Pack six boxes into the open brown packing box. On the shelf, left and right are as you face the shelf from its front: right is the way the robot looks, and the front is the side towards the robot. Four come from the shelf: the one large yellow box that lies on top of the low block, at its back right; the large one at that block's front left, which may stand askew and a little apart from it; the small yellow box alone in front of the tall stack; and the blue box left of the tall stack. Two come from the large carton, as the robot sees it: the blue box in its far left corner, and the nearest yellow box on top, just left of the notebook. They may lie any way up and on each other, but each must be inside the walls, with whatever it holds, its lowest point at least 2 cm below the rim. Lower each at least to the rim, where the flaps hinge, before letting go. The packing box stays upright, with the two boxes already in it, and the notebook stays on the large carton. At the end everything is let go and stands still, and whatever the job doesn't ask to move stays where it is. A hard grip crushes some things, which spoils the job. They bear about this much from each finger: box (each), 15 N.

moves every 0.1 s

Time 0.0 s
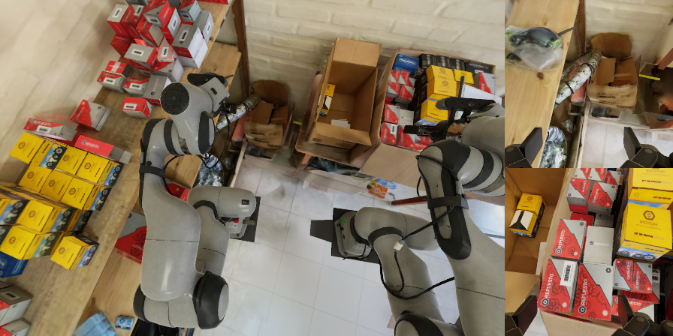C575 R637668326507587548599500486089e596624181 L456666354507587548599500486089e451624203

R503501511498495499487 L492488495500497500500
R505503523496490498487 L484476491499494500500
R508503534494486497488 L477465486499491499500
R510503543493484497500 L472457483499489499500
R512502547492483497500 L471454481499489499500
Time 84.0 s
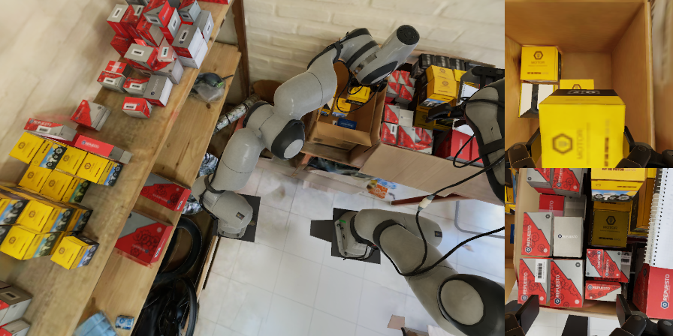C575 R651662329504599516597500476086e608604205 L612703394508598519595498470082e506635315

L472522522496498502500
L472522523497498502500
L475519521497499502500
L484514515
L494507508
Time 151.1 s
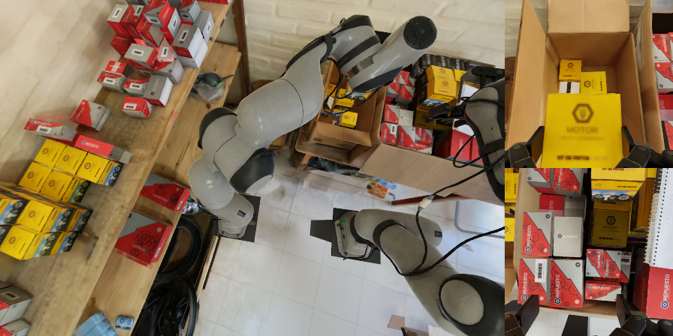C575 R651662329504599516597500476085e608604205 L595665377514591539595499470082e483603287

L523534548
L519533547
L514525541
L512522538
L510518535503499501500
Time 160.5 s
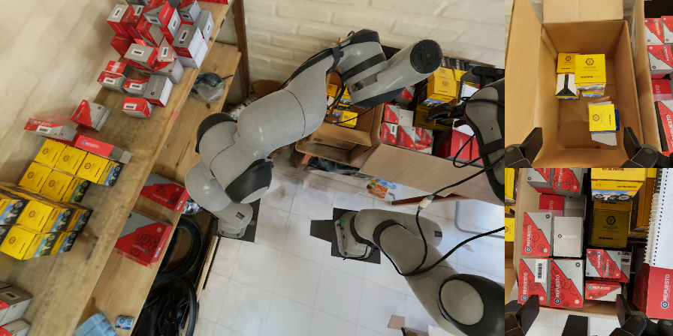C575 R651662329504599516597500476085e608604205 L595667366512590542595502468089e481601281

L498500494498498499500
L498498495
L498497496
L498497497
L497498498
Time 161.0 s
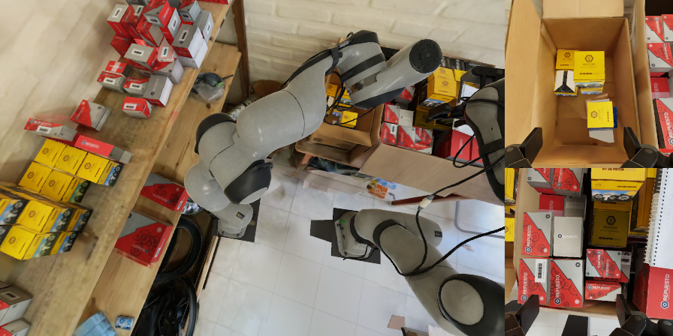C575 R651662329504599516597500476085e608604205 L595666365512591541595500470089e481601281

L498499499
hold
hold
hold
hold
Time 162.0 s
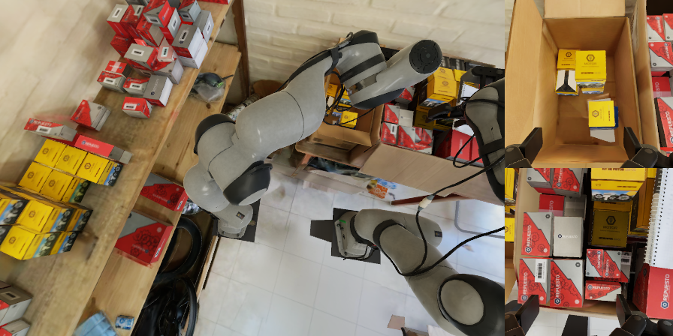C575 R651662329504599516597500476085e608604205 L594666365512591541595501470089e481601280

hold
hold
hold
hold
hold
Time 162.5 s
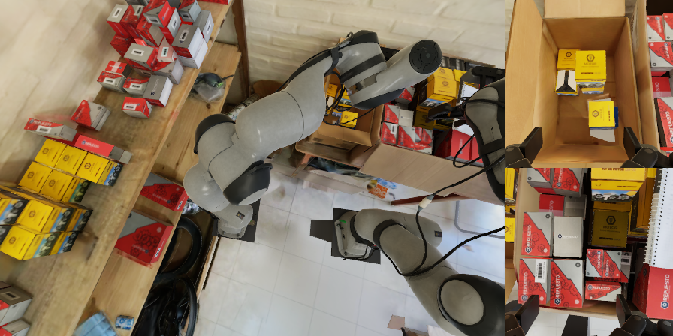C575 R651662329504599516597500476085e608604205 L594666365512591541595501470089e481601280

done
